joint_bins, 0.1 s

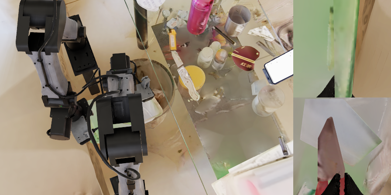R joints 75 111 59 -38 -3 65, 71 23 125, -4 1 -100, 17 -98 -2, 8. L joints -113 111 37 -16 -12 -31, -63 49 67, 18 -7 -98, -98 -13 -17, 2. Camera 17 -329 1247, 12 31 -94, 94 -35 0

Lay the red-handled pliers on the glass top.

127 127 129 126 128 127 0 128 128 128 129 129 128 0
